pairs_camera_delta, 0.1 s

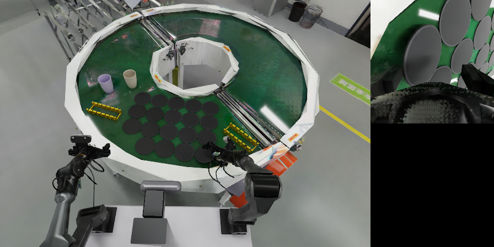R 130 157 1040, -51 3 86, -59 -75 -32, 83. L -393 99 881, -2 -33 94, -100 -2 -3, 84. Camera 1011, 3 -56 -83

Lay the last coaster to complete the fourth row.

R: position x=+8 y=+2 z=-5 rotation rx=+2.4 ry=+2.6 rz=+1.2 grip=+1 | L: position x=+0 y=+0 z=+0 grip=-1
